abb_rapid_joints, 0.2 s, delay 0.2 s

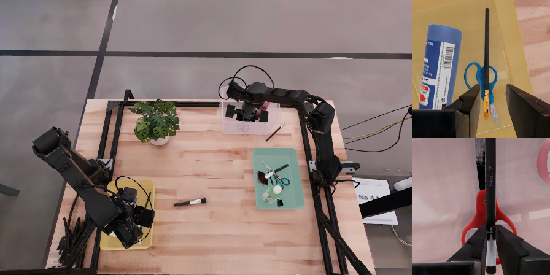R joints -39 122 87 -53 2 61, 262 -153 31, 5 0 -100, -19 -98 -1, 7. L joints -46 89 64 -70 -10 -125, -160 272 119, 17 -8 -98, -21 -98 5, 22. Camera -296 18 1035, 43 0 -90, 1 -100 0
T_ROB_R: MoveAbsJ [-39.4,122.1,86.8,-52.6,2.0,60.9], vmax, fine, tool0;
T_ROB_R: g_MoveTo 7.0;
T_ROB_L: MoveAbsJ [-45.7,88.8,64.0,-69.7,-10.0,-124.5], vmax, fine, tool0;
T_ROB_L: g_MoveTo 22.2;

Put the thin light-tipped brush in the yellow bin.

T_ROB_R: MoveAbsJ [-39.2,122.4,86.2,-51.5,2.5,60.9], vmax, fine, tool0;
T_ROB_R: g_MoveTo 23.4;
T_ROB_L: g_MoveTo 23.0;
